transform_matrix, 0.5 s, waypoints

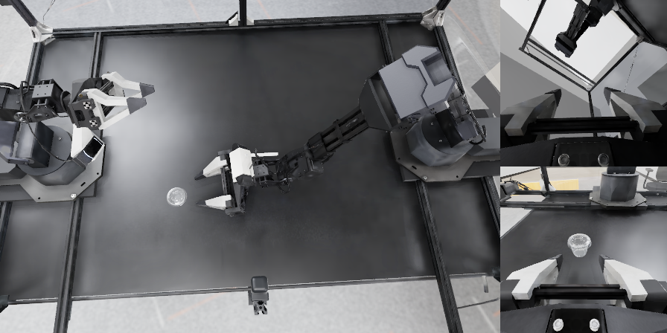R -95 118 37, -9 97 -23, 100 9 0, 57. L 12 183 294, 4 -100 2, 78 2 -63, 66. Camera -309 15 773, 34 -2 -94, -6 -100 0
right matrix: -0.016 0.996 -0.087 -0.095 0.225 0.088 0.970 0.118 0.974 -0.004 -0.225 0.037; gripper: 0.057
left matrix: -0.629 0.777 0.037 0.012 -0.038 0.017 -0.999 0.183 -0.777 -0.630 0.019 0.294; gripper: 0.066

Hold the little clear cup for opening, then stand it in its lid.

right matrix: -0.021 0.996 -0.088 -0.103 0.241 0.090 0.966 0.158 0.970 0.000 -0.242 0.015; gripper: 0.056
left matrix: -0.629 0.776 0.038 0.012 -0.038 0.018 -0.999 0.183 -0.776 -0.630 0.019 0.294
